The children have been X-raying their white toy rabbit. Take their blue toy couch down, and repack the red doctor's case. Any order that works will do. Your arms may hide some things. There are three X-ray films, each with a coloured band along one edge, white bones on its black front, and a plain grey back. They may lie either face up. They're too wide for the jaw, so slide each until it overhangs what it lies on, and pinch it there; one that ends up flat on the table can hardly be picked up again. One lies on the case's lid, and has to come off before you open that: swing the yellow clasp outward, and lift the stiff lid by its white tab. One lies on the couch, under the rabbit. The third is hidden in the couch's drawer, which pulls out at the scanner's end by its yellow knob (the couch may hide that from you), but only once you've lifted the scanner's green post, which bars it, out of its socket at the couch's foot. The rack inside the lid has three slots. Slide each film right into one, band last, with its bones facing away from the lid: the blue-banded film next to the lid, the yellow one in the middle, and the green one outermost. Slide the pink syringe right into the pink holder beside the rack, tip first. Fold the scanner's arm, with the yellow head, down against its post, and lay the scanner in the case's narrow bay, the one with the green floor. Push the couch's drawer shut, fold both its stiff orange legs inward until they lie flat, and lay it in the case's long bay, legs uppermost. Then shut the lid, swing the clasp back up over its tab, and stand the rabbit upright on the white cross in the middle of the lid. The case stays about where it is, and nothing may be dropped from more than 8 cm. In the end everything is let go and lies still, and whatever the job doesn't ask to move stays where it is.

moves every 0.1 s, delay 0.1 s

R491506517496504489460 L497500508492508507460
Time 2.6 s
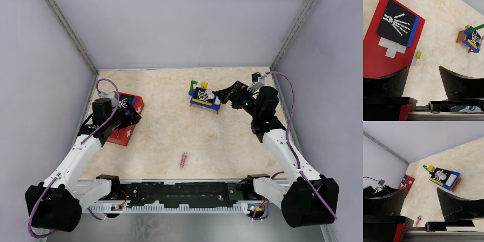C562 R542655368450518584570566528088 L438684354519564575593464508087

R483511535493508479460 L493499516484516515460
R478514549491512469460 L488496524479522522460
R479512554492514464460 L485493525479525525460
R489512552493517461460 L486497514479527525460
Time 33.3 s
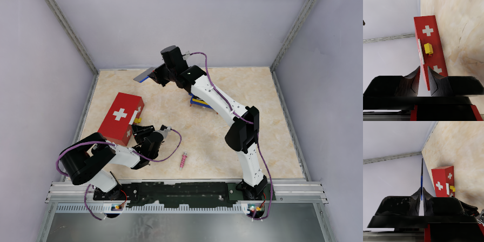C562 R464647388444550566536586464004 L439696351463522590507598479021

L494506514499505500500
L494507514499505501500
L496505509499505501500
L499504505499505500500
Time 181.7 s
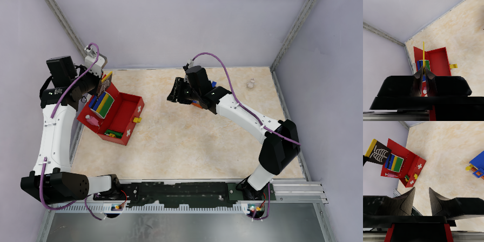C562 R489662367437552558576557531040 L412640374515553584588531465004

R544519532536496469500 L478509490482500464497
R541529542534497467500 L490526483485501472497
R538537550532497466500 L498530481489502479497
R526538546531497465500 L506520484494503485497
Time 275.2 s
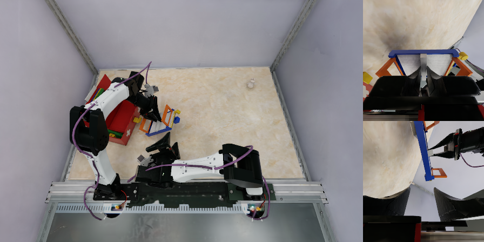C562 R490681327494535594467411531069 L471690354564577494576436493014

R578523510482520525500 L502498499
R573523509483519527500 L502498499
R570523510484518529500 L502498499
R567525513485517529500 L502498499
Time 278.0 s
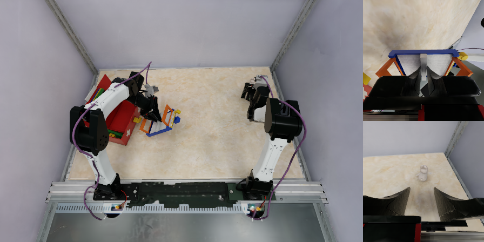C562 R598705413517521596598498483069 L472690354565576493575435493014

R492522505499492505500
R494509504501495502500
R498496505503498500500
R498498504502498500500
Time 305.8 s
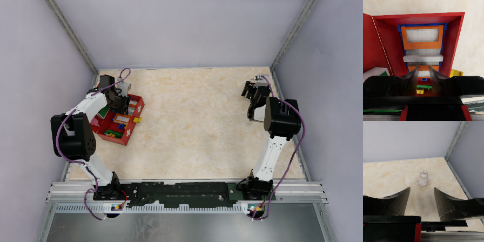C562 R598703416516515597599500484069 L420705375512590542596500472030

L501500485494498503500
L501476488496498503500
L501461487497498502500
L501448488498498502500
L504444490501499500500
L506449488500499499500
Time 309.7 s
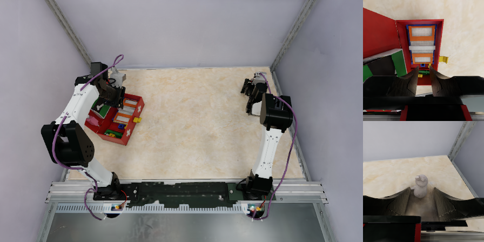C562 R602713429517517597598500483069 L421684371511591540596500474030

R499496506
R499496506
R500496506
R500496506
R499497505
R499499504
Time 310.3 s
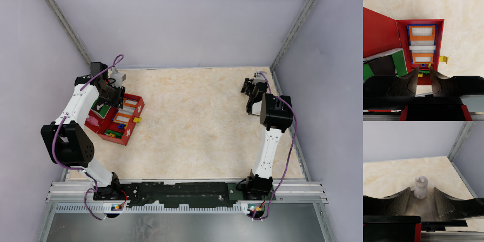C562 R602712429517516597598500483069 L420684371511591541596501474030

R499499504
R499499504
R499499503
R499499503
R499500503
R499500503
R499500503
R499500503
R499501502
R499501502
R499501502
R499501502
R499500502
R499501502
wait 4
R499500501501500500460 L493472510508501497470
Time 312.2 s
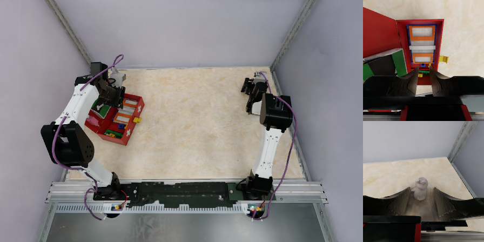C562 R602712430517516597599500483069 L420684371511591541596501474030

R499500501501500500460 L487444520515501495470
R499498501501500500460 L481422525521502493481
R499498501501500500468 L477408529525502493500
R499498501501500500472 L473420525522503494500
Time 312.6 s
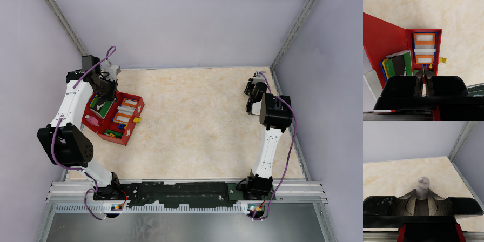C562 R602713430517516597599500483028 L417672376513585550597500475000

R500498501501500499474 L471436522517504494500
R500498501501500500474 L458455517513505495500
R500498501501500500474 L446470514511505496500
R499484501 L437494509506505497500
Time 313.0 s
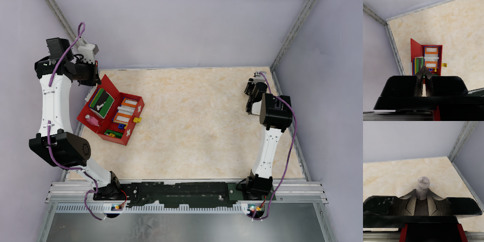C562 R602712430517516597599500483027 L406649382515572568597501476000

R499469501 L436508506504506498500
R499462501 L451529507501507499500
R500455500 L465544509499508500500
R499447501503500499490 L483552510498508500500
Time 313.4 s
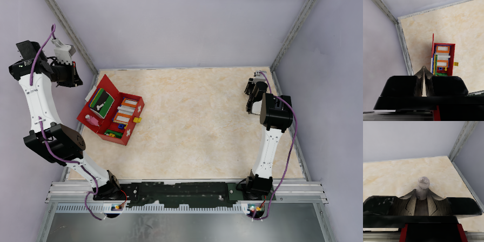C562 R602711430517519597599500483027 L385653380516572568598499478000

R499444501504500499490 L490556513498507501500
R499453501504500499490 L511534510501505502500
R500463501504500499490 L530510506505503504500
R501478500 L543494502507502505500
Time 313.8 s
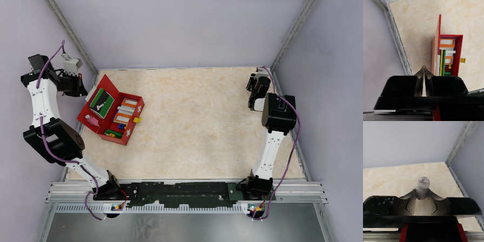C562 R602703430517517597599500483027 L387668379520577561597495475000

R500489500502500500490 L550479499510501505500
R500488500 L554483495508500501500
R499488500 L554496494503498498500
R499488500 L553513493497498497500
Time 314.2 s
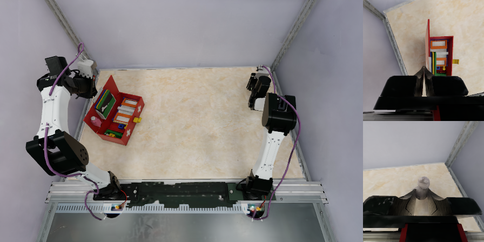C562 R602703430517517597599500483027 L402664377516573566596505472000

R499488500 L552522494494497497500
R500488500 L547530495493497498500
R499488500 L543536495493497499500
R500488500 L535538497494497499500
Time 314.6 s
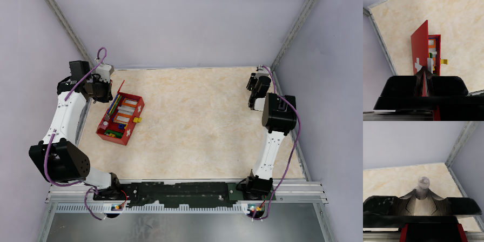C562 R602703430516517597599500483027 L418670373516577562596504471000

R500488500 L528538499495496499500
R500488500 L519534501498496499500
R500488500 L513531503500496499500
R500488500 L508528505501497499500
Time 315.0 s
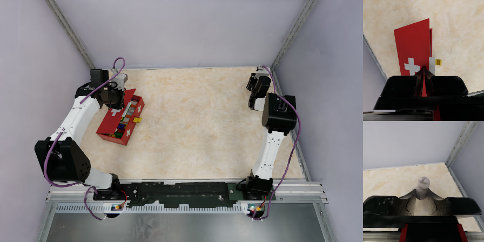C562 R602703430516517597599500483027 L427682370515581556596502472000

R500488500 L505524507502498499500
R500489500 L503524509501498499500
R500489500 L502527509500499500500
R500490500 L501527509
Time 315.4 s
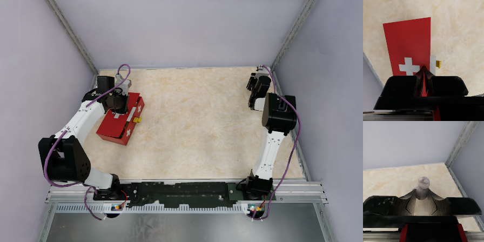C562 R602702430516517597599500483027 L429689369515582556596500473000

R500492499 L501527509
R500494499 L501527509
R500494499 L500525509
R500494499 L500519509
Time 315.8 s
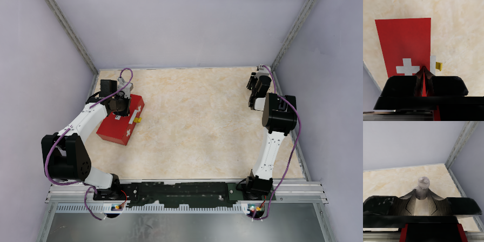C562 R602701430516516597599500483027 L430694369515582556596500473000

R500494499 L500518507
R500494499 L499518504
R500494499 L499518502497499501500
R500497499 L502496499496499503500
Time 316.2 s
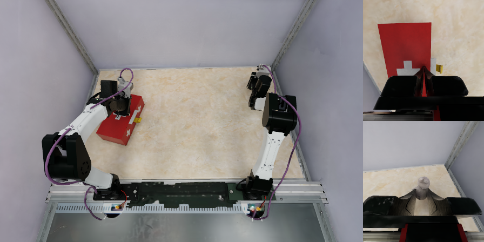C562 R602700430516516597599500483027 L430694371515580558596501473000

L504474496496499505500
R499504499 L512467491495498510500
R499505499 L517462490497498513500
R500505499 L525475489501496518500
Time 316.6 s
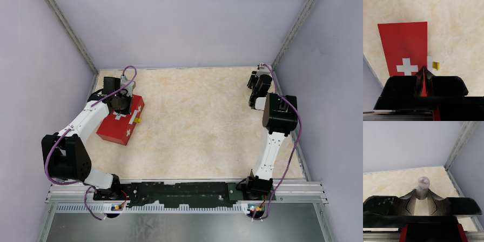C562 R602699430516514598599500483027 L433689369511583555596505472000

R500505499 L528488487503495522500
R500505499 L529503490504493526500
R499505499 L528510494505492528500
R500505499 L516525497506491527500
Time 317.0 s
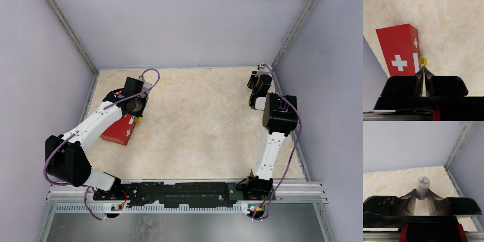C562 R602699430516514598599500483027 L447686363498583556592523469000

R500505499 L506537500506490526500
R500505499 L495538503507490523500
R499505499 L491536507509492520500
R499505499 L493523511509494514500
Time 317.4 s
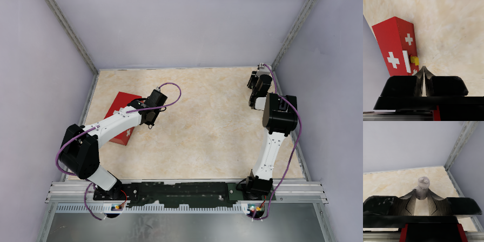C562 R602699430516514598599500483027 L452696359477579556584545471000

R500505499 L495510513508495508500
R500505499 L497501514508496504500
R500505499 L498500512506496502500
R499505499 L498498508504497501500
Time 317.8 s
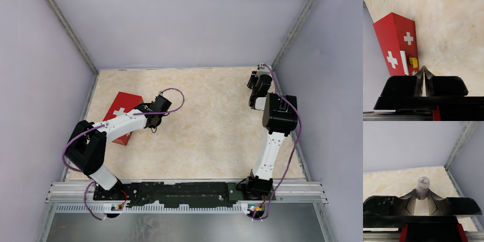C562 R602699430516514598599500483027 L451700360470575559581553475000

R500505499 L498496504503498501500
R500505499 L498496504502498501500
R500505499 L498496504502498501500
R499505499 L498496504502498501500
R499505499 L498496504502498501500
R500504499 L498496504502499501500
R500504499 L498496504
R499504499 L498496504
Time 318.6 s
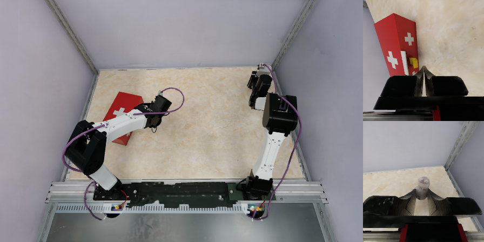C562 R602699430516514598599500483027 L451700360469575559582552476000

R500504499 L498497504
R500505499 L498497504
R499505499 L499497504
R499505499 L499497503
R500504499 L499497503
R500504499 L499497503
R500504499 L493505507502499502500
R499505499 L487514510501498503500
R500504499 L486518511500499501500
R500504499 L484523509499500500500
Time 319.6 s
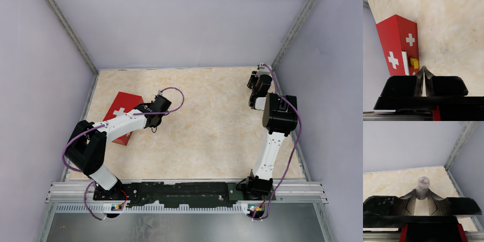C562 R602699430516514598599500483027 L450700361469573560582553478000

R500504499 L485513508499501499500
R500505499 L488502508501502498500
R500504499 L490494509501503498500
R499504499 L488491508501503498500
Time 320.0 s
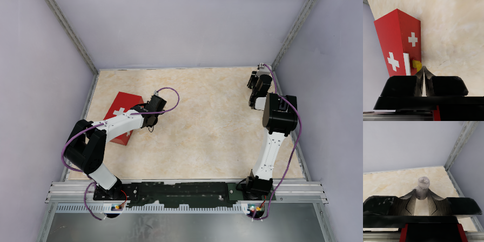C562 R602699430516514598599500483027 L445702362468574560582553479000

R500504499 L484490508
R499504499 L482491508500501498500
R500504499 L484489508499502496500
R500504499 L486485510499503493500
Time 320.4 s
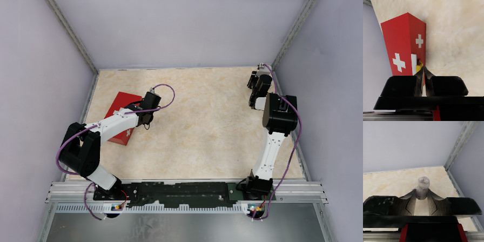C562 R602699430516514598599500483027 L442699364470574561583551479000

R499505499 L485484510499503493500
R500504499 L483483510499502493500
R500504499 L483484509500501497500
R500504499 L483485509
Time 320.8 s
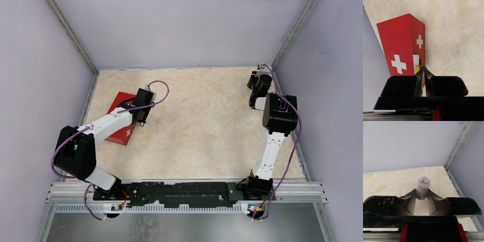C562 R602699430516514598599500483027 L441698365480579559588540475000

R500504499 L483486509502499504500
R500504499 L483487509503499505500
R500504499 L483487509503498505500
R499504499 L483487509503498505500
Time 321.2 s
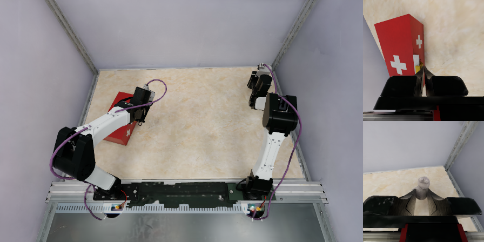C562 R602699430516514598599500483027 L441697365483580558589538474000

R500504499 L493490506502498506500
R500504499 L503492503501497506500
R500504499 L509491501501497505500
R499504499 L513493500501497504500
R500504499 L516498498
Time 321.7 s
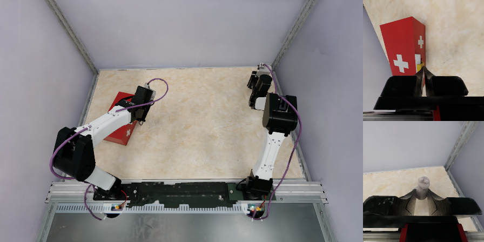C562 R602699430516515598599500483027 L442694365480578559588541476000

R500504499 L515502498
R500503499 L512503499
R500503499 L510503501498498499500
R500503499 L506505498
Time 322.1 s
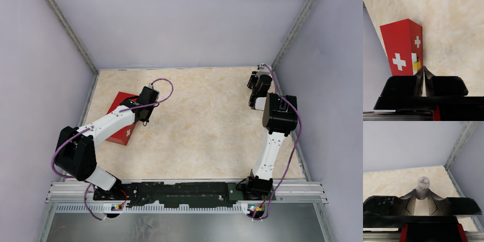C562 R602699430516515598599500483027 L446693363479578559588542476000

R500502500 L503507496498500499500
R500502500 L502507496
L502507497
L502507497
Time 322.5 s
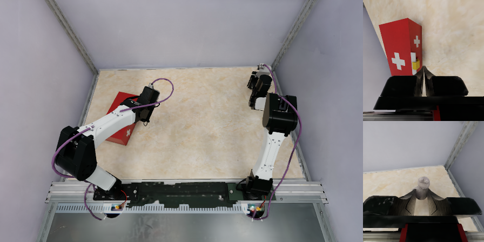C562 R602699430516515598599500483027 L446693363479578559588541477000

L502507497
L502507497
L502507497
L502507497
L502506498
L502504499
L502503500
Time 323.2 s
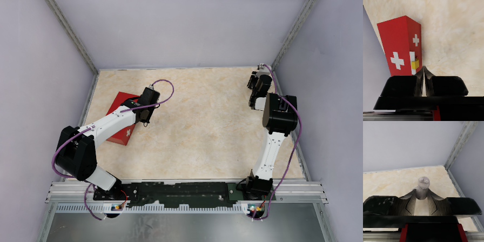C562 R602699430516515598599500483027 L446695362479579558588541476000

L502502501
L502502501
L502501501
L502501501
L502501501
L502501501
L502501501
L502501501
L501501501
L501501502
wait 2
R476491494502496499490 L499479505500499492500
R452480488504492499490 L497457508500499484500
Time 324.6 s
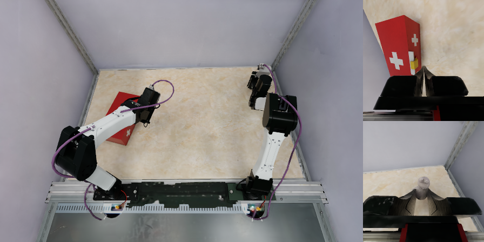C562 R602699430516515597599500483026 L447695362480579557588540475000

R434477482504489499490 L491441507499500479500
R422462483507486499490 L483429506501500477500
R423450485510487499490 L467434497503502481500
R431451484511489499490 L456445491504504486500
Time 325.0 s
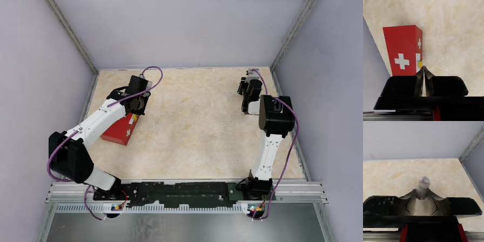C562 R583703423505521598600501495026 L444682365493582557595523478000

R435459482509490499490 L447455488505504490500
R435468480507489500490 L444456490506505491500
R433471479506489500490 L446455493508506491500
R433471479506489500490 L448452495510507492500
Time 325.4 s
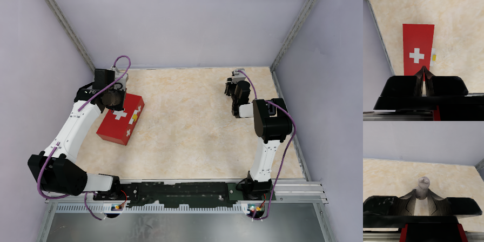C562 R561696417490518598600501510026 L426670363500580560598513483000

R433471479505490500490 L452457497509507492500
R434474478504490500490 L456463498508508492500
R435476477503490500490 L463467498507508492500
R436479476502490500490 L469471498506508493500
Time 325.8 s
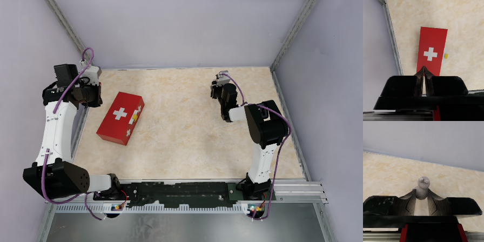C562 R536692409474516595597501526026 L405658363505574567599505487000

R435474479503490500490 L478477498505508494500
R433466482505490501490 L483479497505508495500
R432472484504490501490 L489481497505507496500
R431476485503490501490 L491483498504506497500
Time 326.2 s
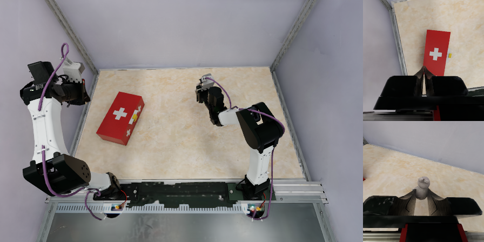C562 R517691402462517591592501538026 L398654362510572569599501485000

R431477484502490501490 L496487499503506498500
R431483482501490500490 L499489500503505498500
R431488481500490499490 L501494497501503500500
R431493481499490499490 L502496495500502501500
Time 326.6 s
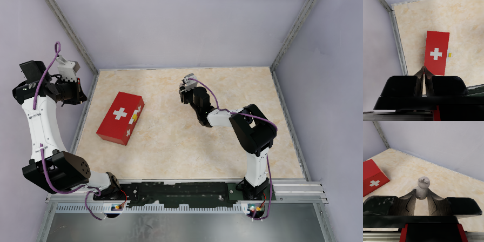C562 R494683396449512585586501551026 L396653362513571570599499483000

R432495480499490498490 L501496495
R432494480499490498490 L500496496
R432492480499490499490 L499495496
R431491479500489499490 L499495496
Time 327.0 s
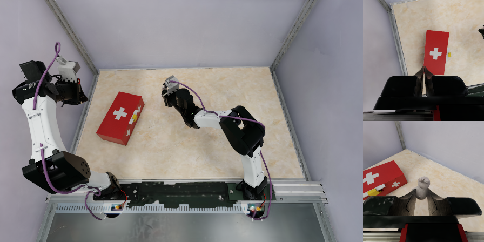C562 R472681389438513578578501562026 L396653362513571569598498483000

R430492477500488499490 L499495496
R428493474499486498490 L499495496
R428494473499486498490 L499495496
R428493473500485497490 L499495497
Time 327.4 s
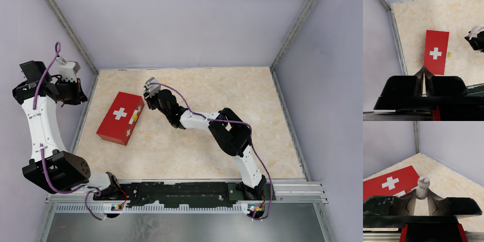C562 R450677382429512569570501572026 L396653362514571569598498483000

R429494472500485497490 L500495496
R429495471500485497490 L500495497
R437501473500486496490 L499495496
R443507474500487496490 L499495496
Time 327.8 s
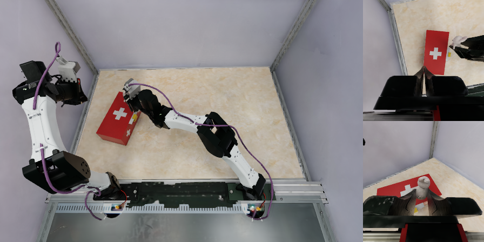C562 R428674375420510559559502581026 L396653362514571569598498483000

R461516480500491495490 L499495496
R474522486500494495490 L499495497
R486520491501496497490 L499495496
R490511496502497500490 L499495496
